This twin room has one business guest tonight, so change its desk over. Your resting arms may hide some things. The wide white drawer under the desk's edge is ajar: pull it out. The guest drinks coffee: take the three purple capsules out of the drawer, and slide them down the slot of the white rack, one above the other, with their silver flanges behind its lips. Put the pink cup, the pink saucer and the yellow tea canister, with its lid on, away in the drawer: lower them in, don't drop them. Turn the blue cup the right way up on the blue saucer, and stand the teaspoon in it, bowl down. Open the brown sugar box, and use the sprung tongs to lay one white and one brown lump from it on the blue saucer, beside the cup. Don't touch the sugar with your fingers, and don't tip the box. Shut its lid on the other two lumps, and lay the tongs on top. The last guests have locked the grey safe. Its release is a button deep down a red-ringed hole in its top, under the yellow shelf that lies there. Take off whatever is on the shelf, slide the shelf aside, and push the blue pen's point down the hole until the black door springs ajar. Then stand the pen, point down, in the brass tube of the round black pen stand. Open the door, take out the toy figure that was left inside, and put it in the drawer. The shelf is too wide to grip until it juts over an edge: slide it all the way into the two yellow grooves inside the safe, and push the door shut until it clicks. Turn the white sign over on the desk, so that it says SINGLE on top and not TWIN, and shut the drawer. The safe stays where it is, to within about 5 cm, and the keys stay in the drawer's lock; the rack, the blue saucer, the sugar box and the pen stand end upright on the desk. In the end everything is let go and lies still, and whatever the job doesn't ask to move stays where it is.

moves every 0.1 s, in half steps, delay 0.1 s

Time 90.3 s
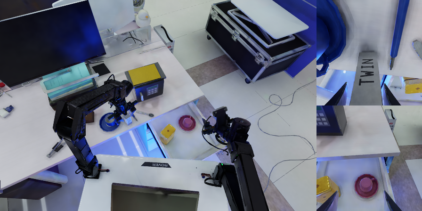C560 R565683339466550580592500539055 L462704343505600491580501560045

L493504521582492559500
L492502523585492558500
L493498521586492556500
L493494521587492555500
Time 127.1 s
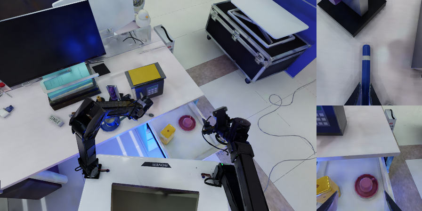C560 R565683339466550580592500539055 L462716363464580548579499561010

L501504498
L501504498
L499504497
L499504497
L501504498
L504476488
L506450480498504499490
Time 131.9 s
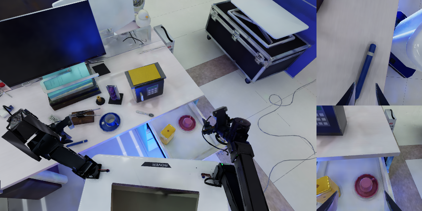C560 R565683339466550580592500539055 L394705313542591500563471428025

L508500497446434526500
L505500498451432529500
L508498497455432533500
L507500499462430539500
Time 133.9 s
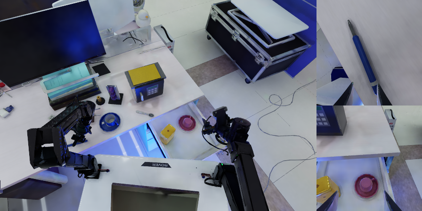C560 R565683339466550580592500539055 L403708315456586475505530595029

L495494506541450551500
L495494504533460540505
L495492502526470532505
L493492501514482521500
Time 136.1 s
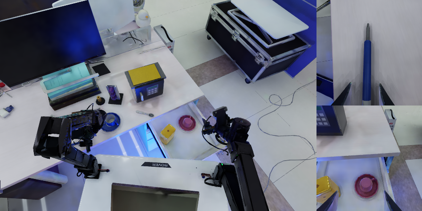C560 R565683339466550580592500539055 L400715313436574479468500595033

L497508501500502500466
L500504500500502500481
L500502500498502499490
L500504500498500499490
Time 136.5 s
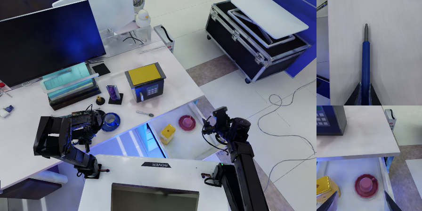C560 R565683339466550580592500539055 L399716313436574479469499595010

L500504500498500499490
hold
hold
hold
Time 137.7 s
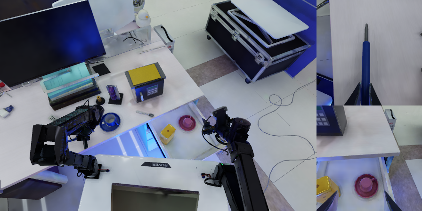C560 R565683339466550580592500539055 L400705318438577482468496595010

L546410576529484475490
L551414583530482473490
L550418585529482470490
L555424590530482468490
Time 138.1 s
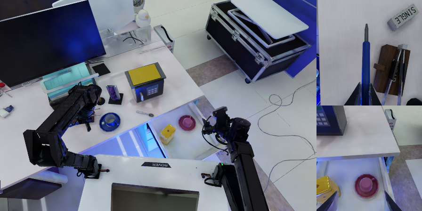C560 R565683339466550580592500539055 L408687335452588495458482589010

L560428592531482467490
L566438598530484464490
L569444602531484462490
L572448603533486459490
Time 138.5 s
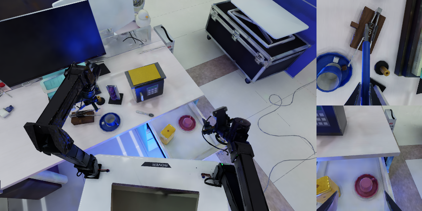C560 R565683339466550580592500539055 L419674355471595510444475579010

L577448604534486457490
L580442605532488456490
L583438605530490455490
L584430598530492452490
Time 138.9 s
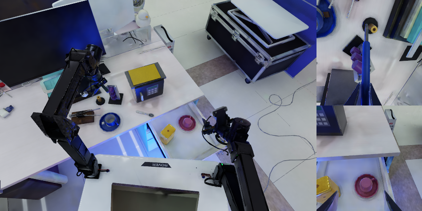C560 R565683339466550580592500539055 L433664375494596528432475569010

L585424592530494452490
L590424590529498450490
L593426590528500447490
L605444589529506441490
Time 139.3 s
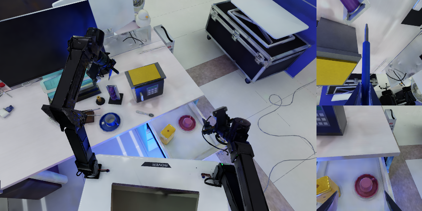C560 R565683339466550580592500539055 L448651394518587545424484562010

L615460586530510434490
L615474578530512434490
L606482569530514439490
L567496544521510459490
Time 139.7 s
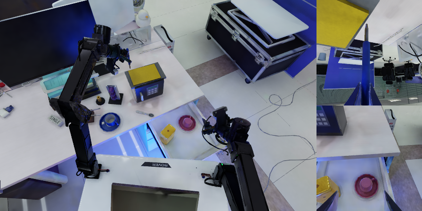C560 R565683339466550580592500539055 L467649408549567556424502564010

L534506520516506479490
L514500507509502491490
L508480502508502493490
L507470499508502493490
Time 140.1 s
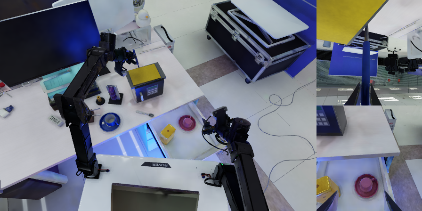C560 R565683339466550580592500539055 L473655413557559558425507566011

L507474499507502495490
L507474499507504495490
L507474499505504494490
L505478498505502496490
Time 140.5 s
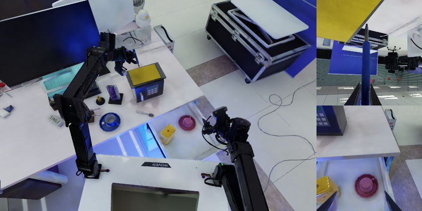C560 R565683339466550580592500539055 L473654413558557558426507566011

L503486499
L500492500
hold
hold
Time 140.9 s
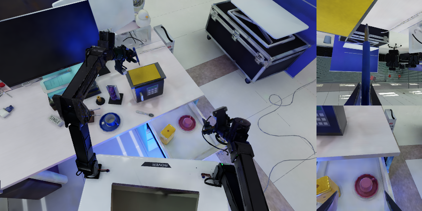C560 R565683339466550580592500539055 L473651413559555559426507567011

hold
L505502494
L510504489
L511506483500502500490
L508506484
L506504480
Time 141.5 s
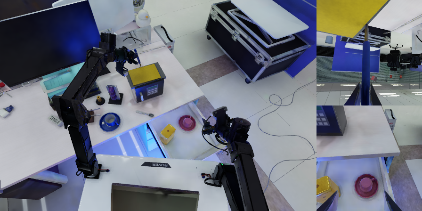C560 R565683339466550580592500539055 L475652410560555558427508568011

L510502476
L513504471
L514506469
L513504471
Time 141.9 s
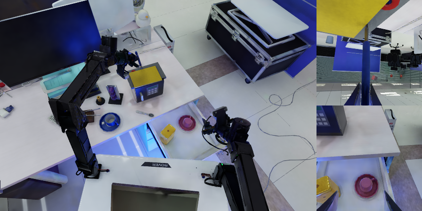C560 R565683339466550580592500539055 L477652405560555558427507568011

L513504471
L507504483
L503504495
L499506502
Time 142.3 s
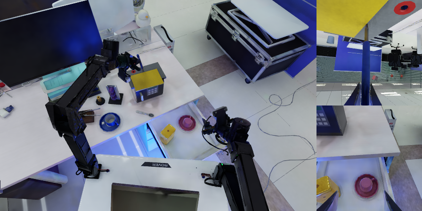C560 R565683339466550580592500539055 L479651401560555558427507568011

L499506502
L497506501
L497506501
L499504502
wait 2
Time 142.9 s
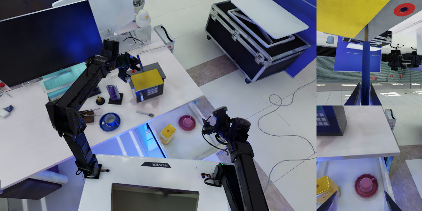C560 R565683339466550580592500539055 L479652401560555558427507568011

L491486509498496504490
L483474516497494505490
L463486514491484513490
L447510511483474523490
L447522506483474523490
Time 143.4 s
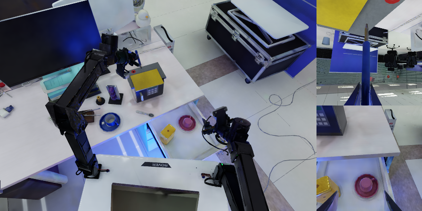C560 R565683339466550580592500539055 L476647403553559561422504563011

L458520503486480518490
L478514502491490509490
L490510502495496504490
L498508499
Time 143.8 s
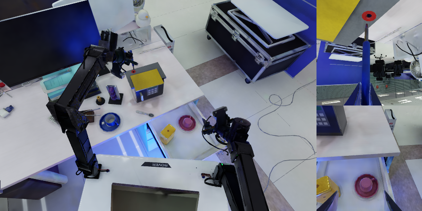C560 R565683339466550580592500539055 L469649404540567562416500554011

L497506501
L497506501
L497506501
L498506499
L498504499
hold
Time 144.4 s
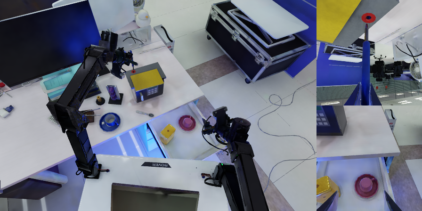C560 R565683339466550580592500539055 L469650404540568562416500554011

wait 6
L497506501
L495512502499498502490
L496514503
L500514504
L501516503
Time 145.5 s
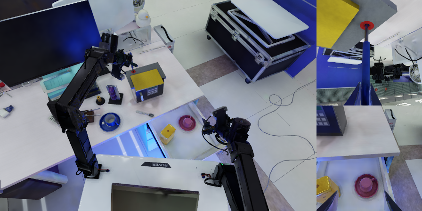C560 R565683339466550580592500539055 L468653404539569561415500553011

L500514500
L499512497
L499512497
L499514497
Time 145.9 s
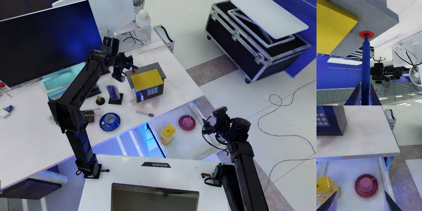C560 R565683339466550580592500539055 L469658404539569561415500553011

L501516498
L500514500
L500508500
hold
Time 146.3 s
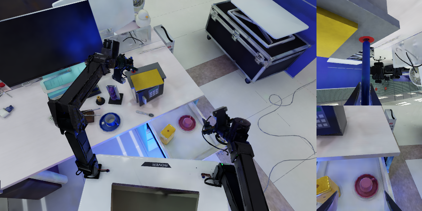C560 R565683339466550580592500539055 L468659404539568562415500553011

hold
hold
L499478497
L499456497
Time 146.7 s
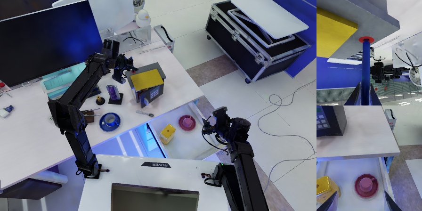C560 R565683339466550580592500539055 L468659404539568562415500553011

L499444497
L499444497
L495444493
L488446489
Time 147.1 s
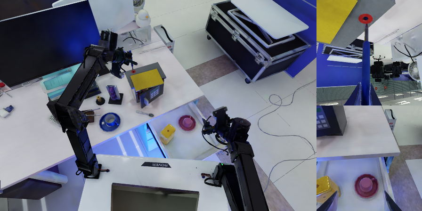C560 R565683339466550580592500539055 L468648404539568562415500553011

L450464471
L415480455
L391484445
L388480441
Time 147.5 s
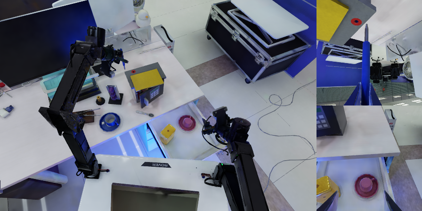C560 R565683339466550580592500539055 L456643399537569562414501551011

L394498440503506499490
L396514441502506501490
L412548449502506501490
L427576459503508499490
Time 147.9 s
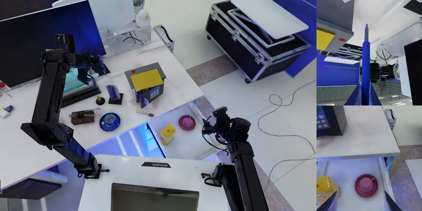C560 R565683339466550580592500539055 L432645388537570562414501550011

L437592469505506498490
L443594475509506500490
L451582481511506501490
L461574488509506500490
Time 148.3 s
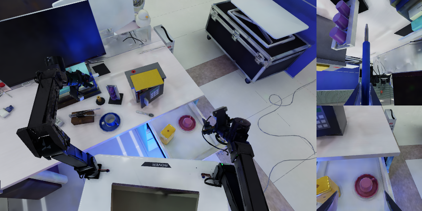C560 R565683339466550580592500539055 L419666380538570560414503551011

L481554497509506500490
L496542503506504501490
L503518506506504501490
L503502506505504498490
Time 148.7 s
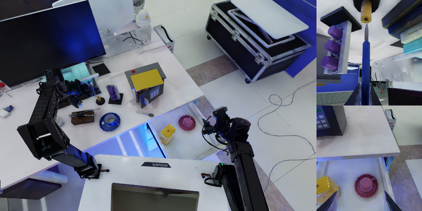C560 R565683339466550580592500539055 L414678378538570561414501551011

L503494506
L505496503
L505496503
L507494504
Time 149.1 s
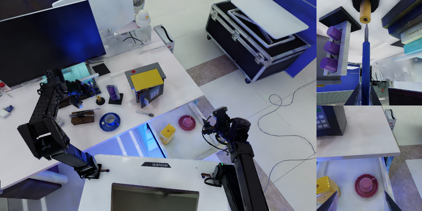C560 R565683339466550580592500539055 L414678378538569562415500552011

L505496503
hold
hold
hold
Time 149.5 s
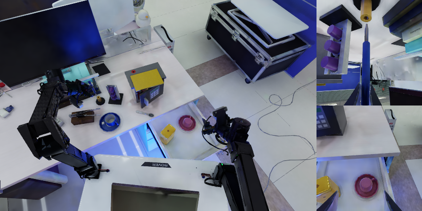C560 R565683339466550580592500539055 L415678379539568562415501553011

hold
L502508501
L502516501
L503528499
L503534499
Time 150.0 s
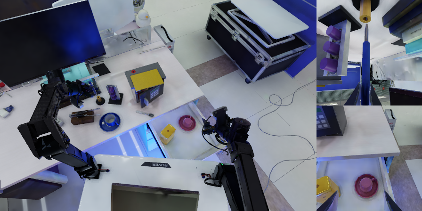C560 R565683339466550580592500539055 L415679379539568562415500553011

L502536501
L500534500
L500534500
L498534499
